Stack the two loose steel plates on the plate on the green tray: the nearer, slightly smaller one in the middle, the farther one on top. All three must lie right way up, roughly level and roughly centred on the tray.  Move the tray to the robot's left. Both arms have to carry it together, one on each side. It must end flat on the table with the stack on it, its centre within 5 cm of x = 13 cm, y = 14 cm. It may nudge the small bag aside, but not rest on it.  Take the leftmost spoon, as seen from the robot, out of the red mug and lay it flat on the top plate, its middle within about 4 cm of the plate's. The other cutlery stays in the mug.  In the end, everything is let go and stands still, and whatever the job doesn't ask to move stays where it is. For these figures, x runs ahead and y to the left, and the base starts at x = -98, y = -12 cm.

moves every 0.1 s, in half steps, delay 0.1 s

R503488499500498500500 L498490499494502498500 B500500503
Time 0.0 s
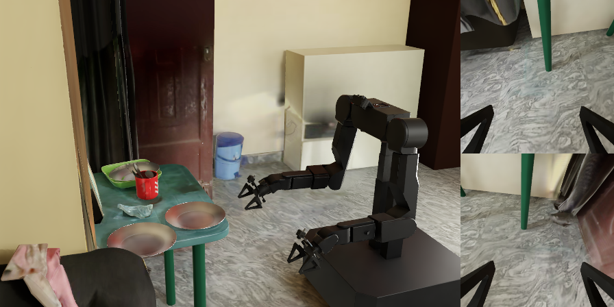C519 R516748786416552483471485595099e627726826 L560753657423556469471512595099e674726686

R503476499497496501500 L495480503490506499500
R504442495494490505493 L492452500482514498492
R509422499494488505493 L490434497472518495492
R506400506495488509489 L488420492467518498490
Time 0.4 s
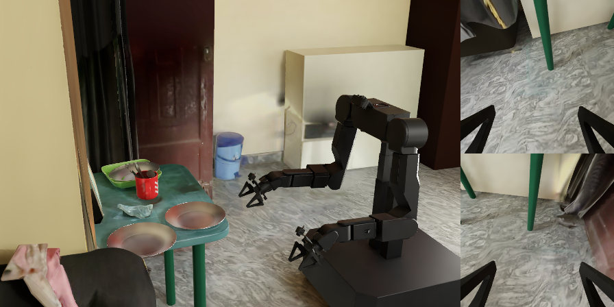C519 R517742783418552476466489593094e627726827 L561750657424557468477523595093e674725683

R507396504495486509493 L484418499469520499494
R508394502495486509490 L481414500469520499490
R506392502494486511493 L482412498469520499493
R503386499494486513490 L482414498469520499490
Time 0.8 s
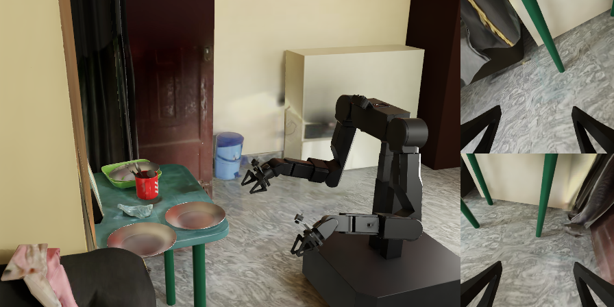C519 R521725781420549465456493589080e625724832 L560736656423553466491544589079e674721674

R503386499494486511493 L484416497467520498494
R504386499494486511490 L484418497467520498491
R504388499494486511493 L486418498467520498494
R504388499493486510490 L485418500469520499490
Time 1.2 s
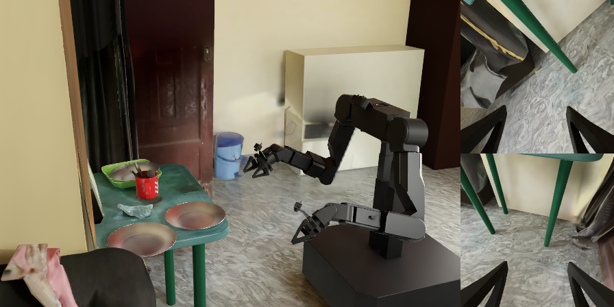C519 R523706779424545453446496584067e619721836 L558722655420549465505564577067e672716663

R504390499493486510493 L485418500469520499494
R506392500494486511490 L488418498468520496491
R507392498494486511493 L488418498468520496494
R507392498494486511490 L488418498469520499490
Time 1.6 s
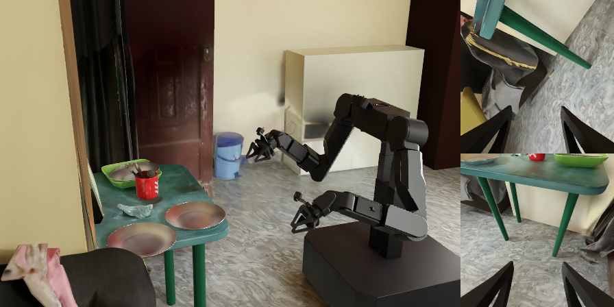C519 R525687777429540441436499577054e611717838 L556709654418546465519579559054e668707652

R507392498494488511493 L487420500469520499494
R506394500494488511490 L489422501468520496491
R509394499493486508493e439450527 L489422501468518496494
R508400500495488509490e441442536 L490422499470518497490
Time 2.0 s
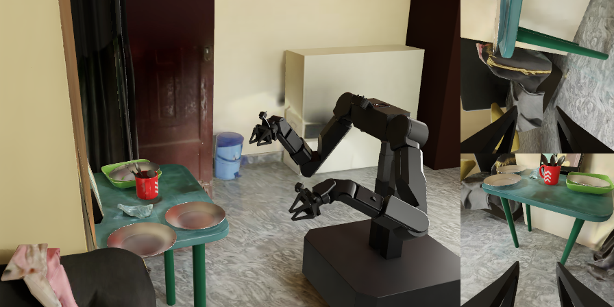C519 R528667774436533431427502569040e599711839 L554695653415541466529589536041e664697642

R509408499499488510494 L489424501470520497494
R511434493498490506495 L491440501477516499494
R506454494498494506500e473460531 L495456503485510500500
R506480495e489470534 L498484508494506498500
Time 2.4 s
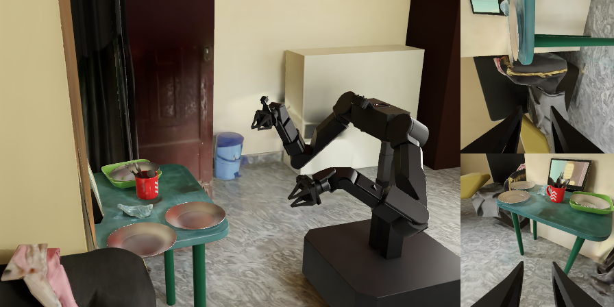C519 R529651774440528425422502563031e590702843 L553682651413538468535593515031e660687635

R502496507508500502500 L498490506
R502494501 L498494506
R503494499 L498494506
R501494498 L498494506
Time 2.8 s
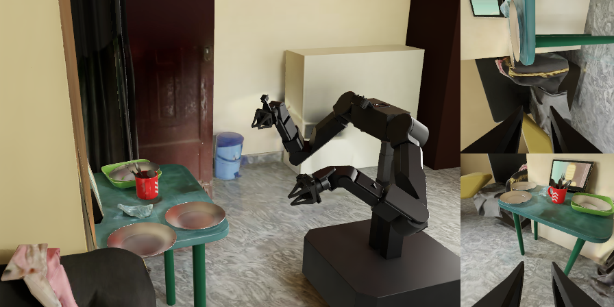C519 R529651774440529425422500563031e589699847 L553681652413538468535593513030e660686635

R501494498 L498494506
R503496499 L499496502
hold
hold
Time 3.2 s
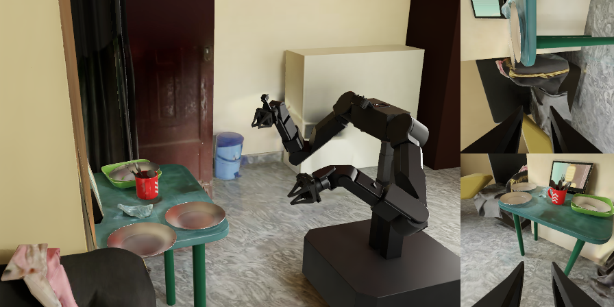C519 R529650774440528425422500562031e589699847 L553681652413537468535593513030e659686634

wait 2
B505502498
B509504495
B513506493
B517508493
B518509492
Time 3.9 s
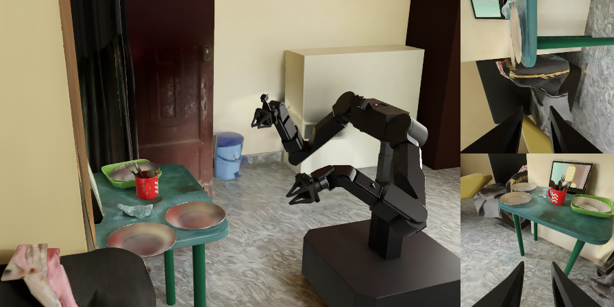C519 R528650774440528425422500563031e588699846 L551680652413537469535593513030e658686633

B518509492
B518509492
B518509492
B518509491
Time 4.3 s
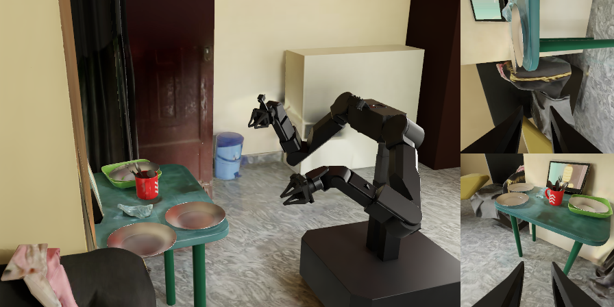C519 R525650773439528426423500564031e585699844 L545680651412537471535593512030e652686631

B518509491
B518509491
B518509492
B518509492
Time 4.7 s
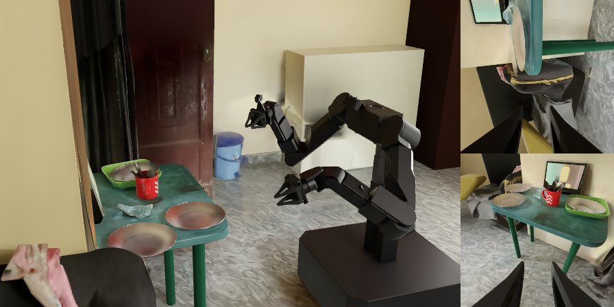C519 R521650772437528427424500565031e583699843 L539680650412537472536593512030e646686628

B518509492
B518509492
B518508492
B518508492
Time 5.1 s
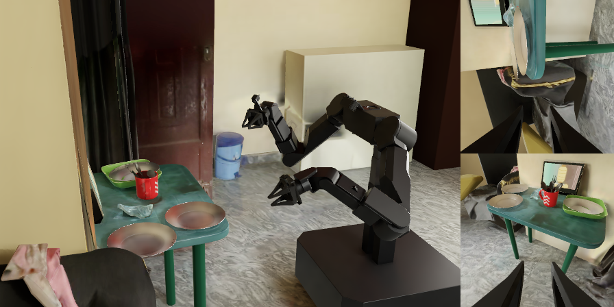C519 R518650772436528428425500567031e581699841 L534680649411537474536593511030e640686625

B518509492
B518509491
B518509491
B518509492
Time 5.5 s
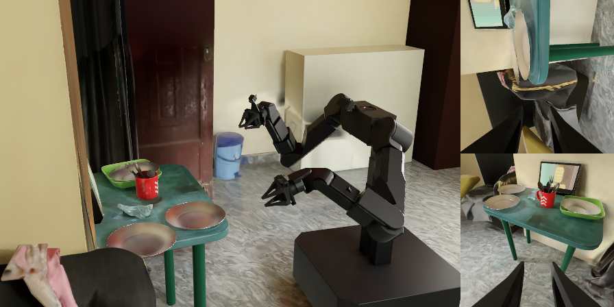C519 R514650771435528430426500568031e578699840 L528680648411537475536593511030e634686623

B518509492
B518509492
B518509492
B518509491
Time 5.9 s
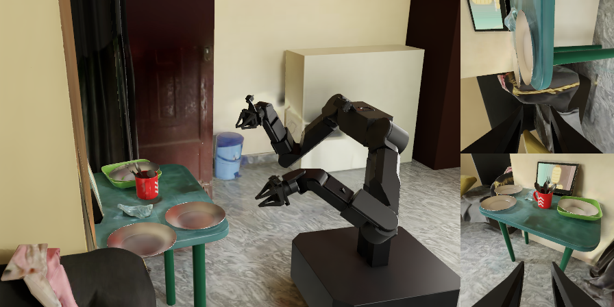C519 R511650771434528431428500569031e576699838 L523680648410537477536593510030e628686621

B518509491
B518509492
B518509492
B518509492
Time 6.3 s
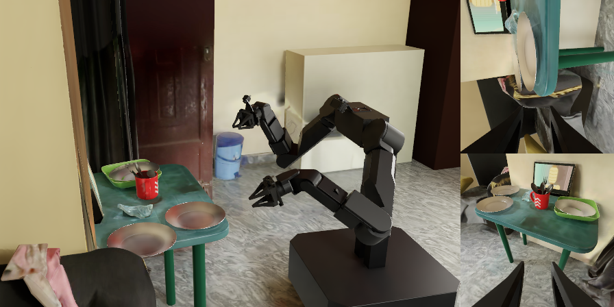C519 R507650771433528432429500570031e574699837 L517680647410537478536593509030e622686618

B518509492
B518509491
B518509491
B518509491
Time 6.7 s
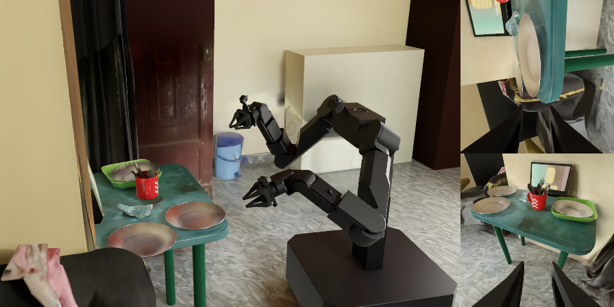C519 R504650770432528433430500571031e571699836 L512680647410537480536593509030e616686616

B518509492
B518509492
B518509492
B513507494
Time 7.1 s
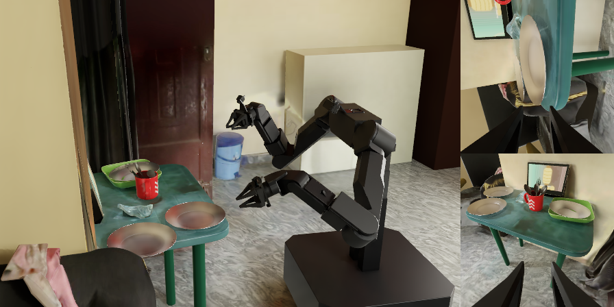C519 R500650770430528434431500573031e569699834 L506680647409537481536593508030e610686614

B509505496
B504503498
hold
hold
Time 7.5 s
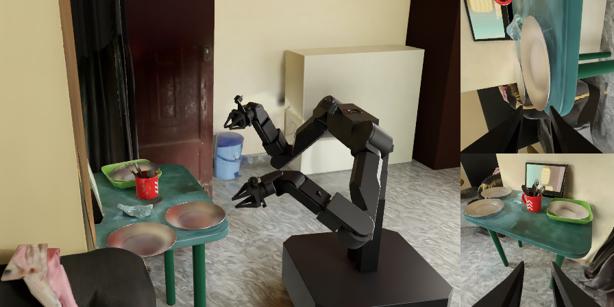C519 R498650770430528435432500573031e567699833 L503680646409537482537593508030e606686613

hold
L490512498
L480524497
L467540489
L457550491
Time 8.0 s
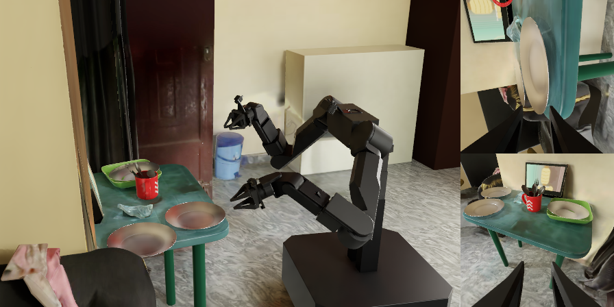C519 R498650770430528435432500573031e567699833 L501682646408537483536593507030e605686613

L457542491
L461524488
L467508489
L473506492
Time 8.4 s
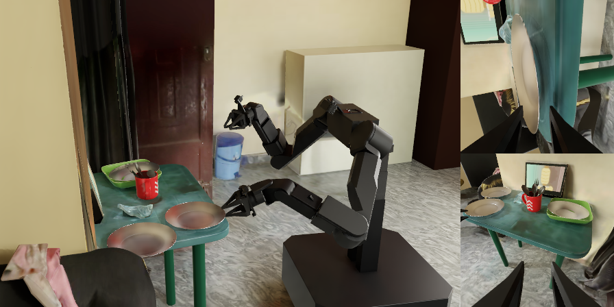C519 R498650770430528435432500573031e567699833 L493688645409538483537593508030e602687615

L485508496500498500470
L492508497500498500470
L498506500498498500486
L498504500
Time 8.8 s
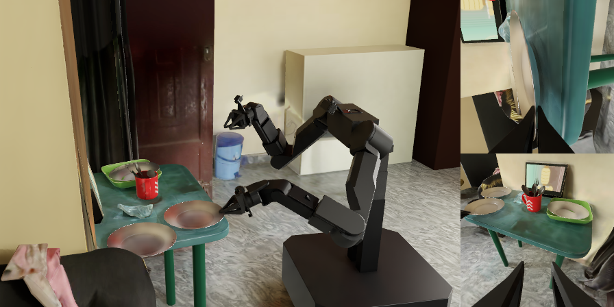C519 R498650770430528435432500573031e567699833 L491689644409538483537593508003e600687616

hold
hold
L498484500
L500468500
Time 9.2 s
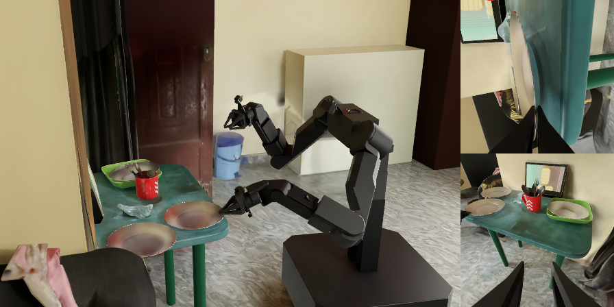C519 R498650770430528435432500573031e567699833 L491689644409538482537593507003e599687616

L498438514
L499414532501498504498
L495400568503498509498
L496404590500498510498
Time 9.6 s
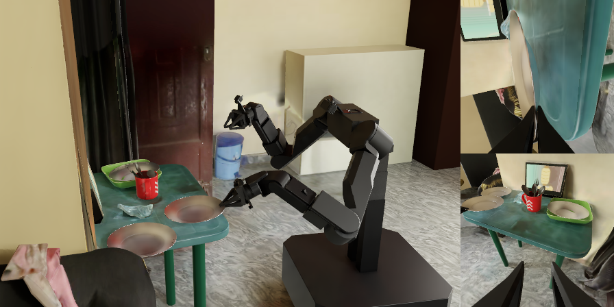C519 R498650770430528435432500573031e567699833 L491680646411540478540591508003e594685618

L498416603503500509498
L501418599503498507498
L501416595501498506498
L499414595501498508498
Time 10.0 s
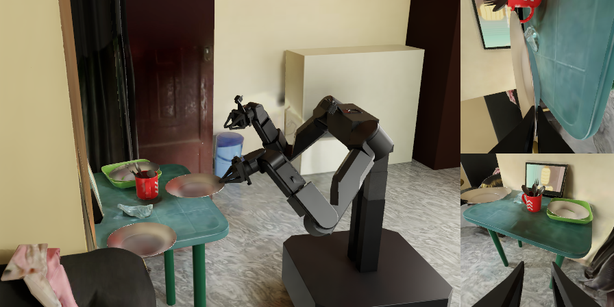C519 R498650770430528435432500573031e567699833 L491666664412539473538592510003e578686630

L499420593501498508498
L499462595501500506498
L501456559
Re504498501 L505462535499500496498e457578758
